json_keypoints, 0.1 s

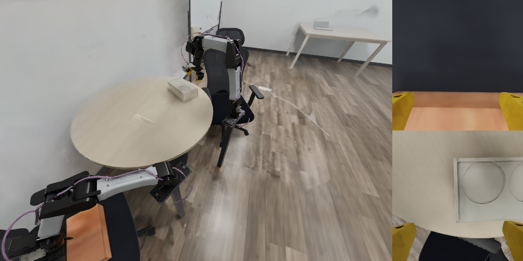R 374 -288 186, 14 21 -97, 97 -20 10, 93. L 233 835 -182, 14 43 -89, 96 -29 1, 93. Camera -254 450 660, 42 -53 -74, -77 -64 2
{"right": {"points": [356.6, -313.7, 302.2, 318.4, -276.6, 180.7, 428.9, -299.7, 191.7]}, "left": {"points": [216.7, 783.2, -75.4, 287.2, 818.6, -182.2, 178.8, 851.4, -182.8]}}

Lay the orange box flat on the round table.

{"right": {"points": [356.4, -313.6, 302.3, 318.1, -276.4, 180.7, 429.2, -299.7, 192.0]}, "left": {"points": [221.1, 792.9, -95.2, 291.2, 827.1, -202.7, 182.4, 861.1, -202.4]}}
